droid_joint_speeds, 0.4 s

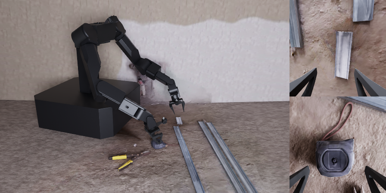R joints -32 24 57 -47 -36 18 36, 467 -200 60, 26 23 -94, 66 -75 0, 99. L joints 34 -17 -35 41 -17 -42 -26, 510 233 76, 32 -9 -94, -90 -35 -28, 69. Camera 904 -1604 878, -32 88 -34, 94 34 0

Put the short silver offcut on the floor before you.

[0.00, -0.01, -0.01, 0.00, 0.01, 0.00, 0.00, 0.01, 0.06, 0.07, -0.07, -0.23, -0.07, 0.06, 0.13, 0.31]
